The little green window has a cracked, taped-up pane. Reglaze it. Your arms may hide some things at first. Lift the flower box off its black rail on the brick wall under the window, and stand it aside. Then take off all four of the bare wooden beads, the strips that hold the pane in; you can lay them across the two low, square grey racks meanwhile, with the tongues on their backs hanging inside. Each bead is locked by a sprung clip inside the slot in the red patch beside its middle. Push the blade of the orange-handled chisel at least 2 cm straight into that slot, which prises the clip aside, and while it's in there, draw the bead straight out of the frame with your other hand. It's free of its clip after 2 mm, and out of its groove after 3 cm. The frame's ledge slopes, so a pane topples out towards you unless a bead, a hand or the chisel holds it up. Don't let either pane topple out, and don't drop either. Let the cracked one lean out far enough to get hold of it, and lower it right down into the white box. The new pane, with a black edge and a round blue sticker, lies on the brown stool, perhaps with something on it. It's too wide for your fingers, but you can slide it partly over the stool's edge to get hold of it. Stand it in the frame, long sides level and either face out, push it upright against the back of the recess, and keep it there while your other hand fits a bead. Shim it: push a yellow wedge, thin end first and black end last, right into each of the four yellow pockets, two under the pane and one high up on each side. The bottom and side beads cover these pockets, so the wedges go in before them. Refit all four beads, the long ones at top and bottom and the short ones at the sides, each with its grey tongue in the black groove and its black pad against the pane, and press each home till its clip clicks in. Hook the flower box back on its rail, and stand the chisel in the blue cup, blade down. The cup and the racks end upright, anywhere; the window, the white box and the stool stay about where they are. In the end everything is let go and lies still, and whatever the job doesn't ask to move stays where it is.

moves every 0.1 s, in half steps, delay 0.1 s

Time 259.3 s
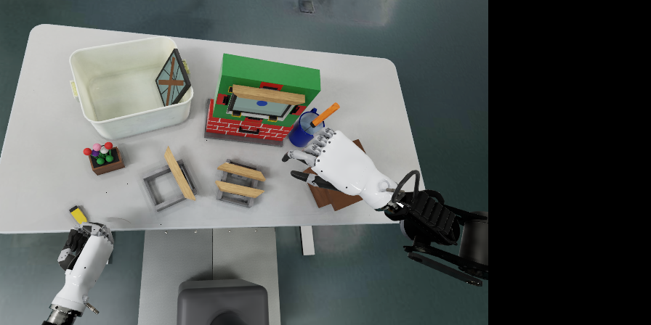C568 R548621292425566493437431536035e652588242 L447677265451565558576498565035e446614163

L493510514498500502500
L487516527
L487512533498500502500
L491508528
L493504518e508518508
L496508510e514518505
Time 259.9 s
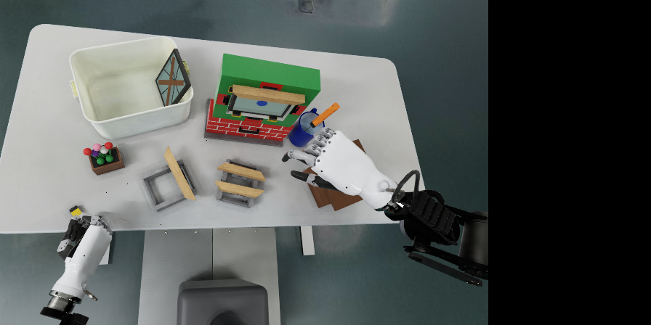C568 R548621292425566493437431536035e652588242 L444680271451566557576500565035e445617167

L498514506
L498512506
L498510506
L498508506
L498508506
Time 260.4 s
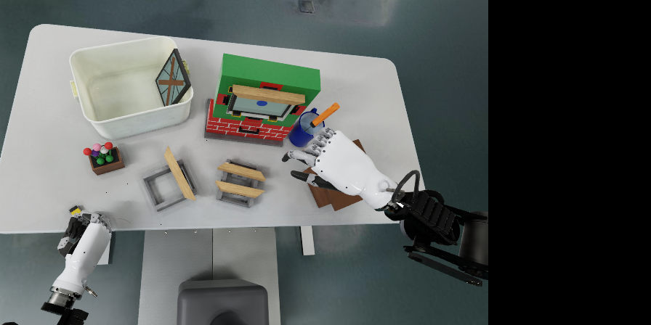C568 R548621292425566493437431536035e652588242 L443683272451566557576500565035e447620168

L500508506
L500508504
hold
hold
hold
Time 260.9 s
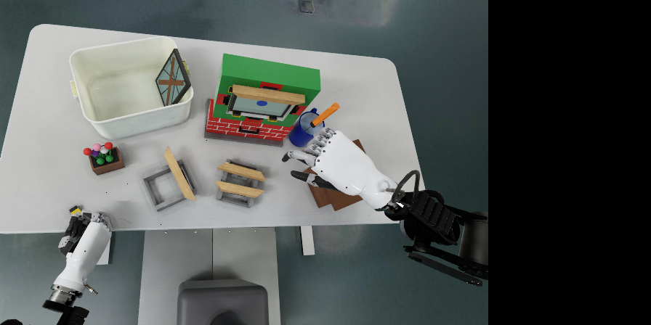C568 R548621292425566493437431536035e652588242 L443685272451566557576500565035e447621169

hold
L500498500500500500462
L500500500500500500462
L500500500500500500488
L500500500500500500487
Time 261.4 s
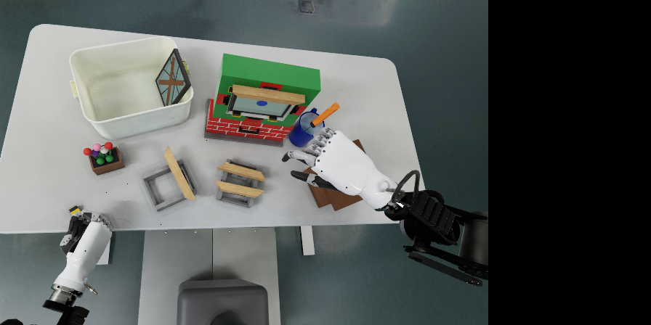C568 R548621292425566493437431536035e652588242 L443684273451566557576500565016e447621169

L500498500500500500487
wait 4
R494508500486502503500 L502470502502504504490
R486518497470506507500 L506440502504506510490
R488514497478504505500 L504456500502504508490
R488514497478504507500 L512478501503510516490
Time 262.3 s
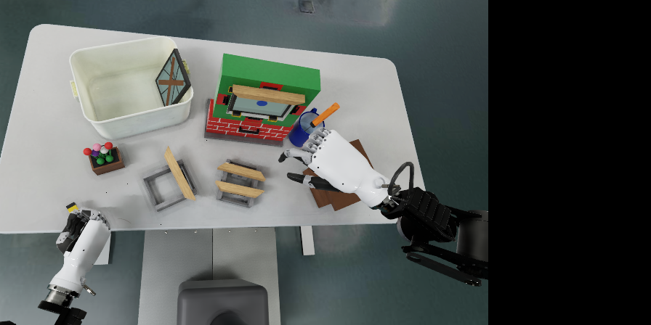C568 R546623292423562487439435545035e651589243 L444677273450563559577502564016e446618168

R488520499470506509500 L518480507509516528490
R484524497464508508500 L526478509511520532490
R484522497464508508500 L526480509511520532490
R482522497464508508500 L526480509511520530490
R482524499464508508500 L528478509513520531490
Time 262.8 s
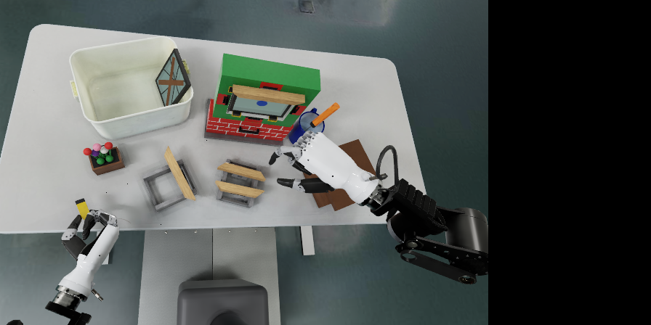C568 R543628291417550475448447567035e648593245 L449672275446544572584519552016e444617168

R482524497464508510500 L530480509513520531490
R484524497464508510500 L530482509513520531490
R484524497464508508500 L530480509513520533490e500504504
R484524499464508508500 L532482509513520533490e500504504
R482522499464508508500 L532484509515518531490
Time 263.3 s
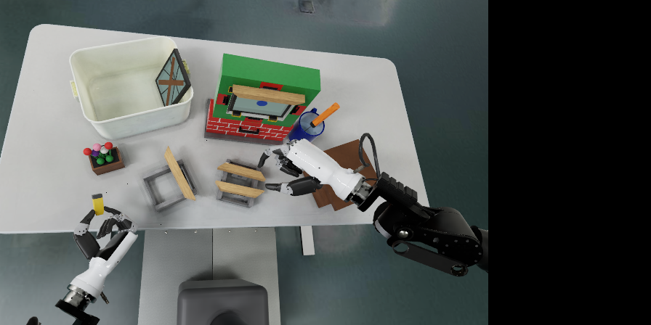C568 R538633290411533468457469585035e645597248 L457668276451520585584539539016e443616169

R484524497464508508500 L532484509515518531490
R484522497464508508500 L530484511515518531490
R484524497464508508500 L530484511515520531490
R482522497464508510500 L530484509515520531490
R482524495464510508500 L530484509515518531490
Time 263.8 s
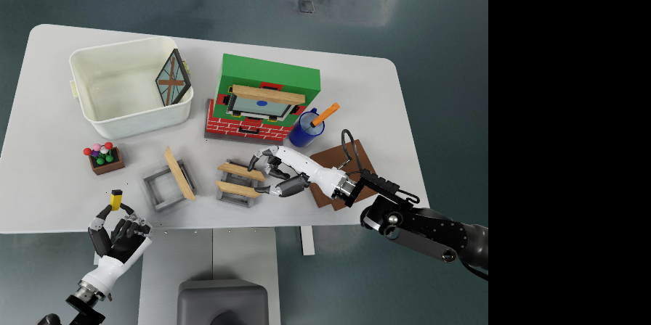C568 R534639289407514466466496594035e641602249 L466664278465496594576558531016e442617171

R484524497464510508500 L530484509515518531490
R484524497464508510500 L532482511517520531490
R484524497464508508500 L530484511517520531490
R482524495464508508500 L530484511517518531490
R482522495466508509500e482532495 L528484509517518531490
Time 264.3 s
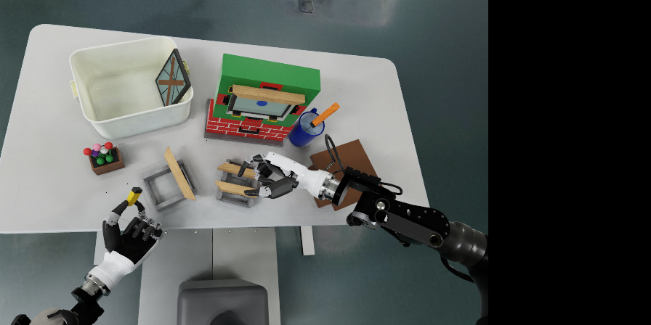C568 R530644288404496473473526593035e637608250 L474660280486476596562574528016e439617175

R484522495466508509500 L530482509517520531490e481492525
R490514496480506505500 L530482509517520531490e481490525
R496506498 L528480511517520531490
L530482509517520531490
L530484509517520531490
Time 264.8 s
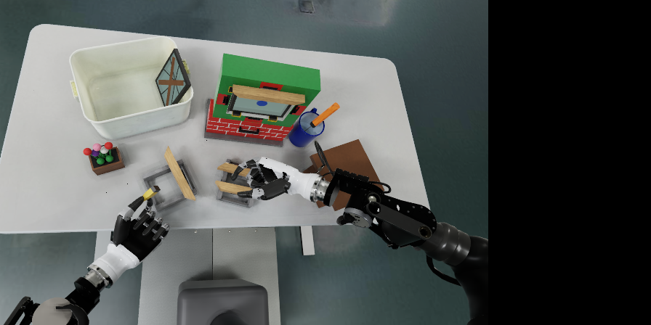C568 R528648288403487479476541588035e634613249 L481657282512462592544585530016e435616180

L528486509515520531490
L528486509515520531490
L528486509517520531490
L530484509517520531490
L530484509517520531490
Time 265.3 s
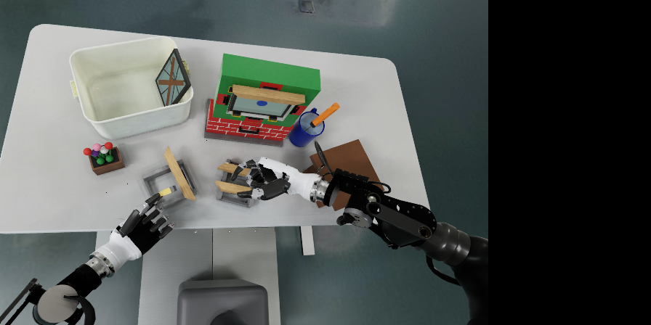C568 R528647288403487479476541588035e634613249 L489654284539457581525590536016e432614186

L528484509517520531490
L528486509517518531490
L530486509517518531490
L530484509517520531490
L530482509519520531490
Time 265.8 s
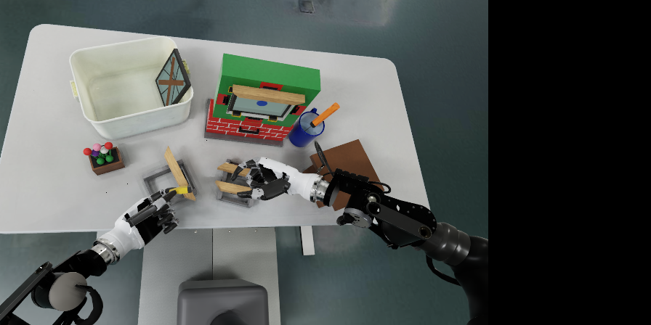C568 R528647288403487479476541588035e634613249 L496651285564461566506589546016e430612192

L530482507519520531490
L532484505519520529490
L532484507521520529490
L532484507521520529490
L532482507521520529490
